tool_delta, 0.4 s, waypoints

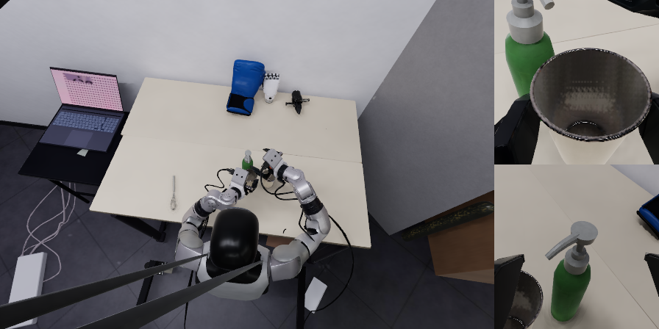R 63 819 463, -70 34 62, 61 -15 78, 80. L 30 889 416, 49 44 75, 87 -14 -48, 58. Camera 1053, 2 88 47, 100 -2 0

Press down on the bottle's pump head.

R505508508508494513501 L503494506507502502460
